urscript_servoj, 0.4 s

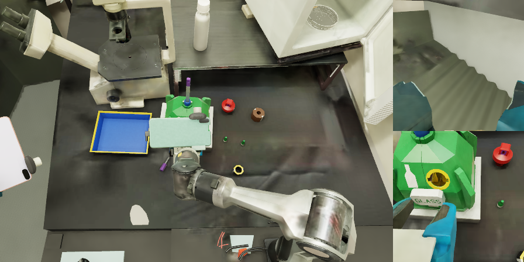R joints 62 94 -65 -52 57 -128, 350 -36 101, 70 -12 -71, -16 -99 1, 43. L joints 33 69 -67 4 57 -116, 300 474 169, 48 30 -82, -84 -12 -54, 25. Camera -2 10 846, 45 -10 -89, -12 -99 5
servoj([1.0785, 1.6493, -1.1396, -0.9071, 0.9892, -2.2284]) # right
rq_move(172) # right
servoj([0.5696, 1.1982, -1.1771, 0.0630, 1.0032, -2.0281]) # left
rq_move(207) # left

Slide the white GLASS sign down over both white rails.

servoj([1.0776, 1.6651, -1.1319, -0.9182, 0.9787, -2.2086]) # right
rq_move(185) # right
servoj([0.5678, 1.1982, -1.1776, 0.0631, 1.0030, -2.0298]) # left
rq_move(206) # left
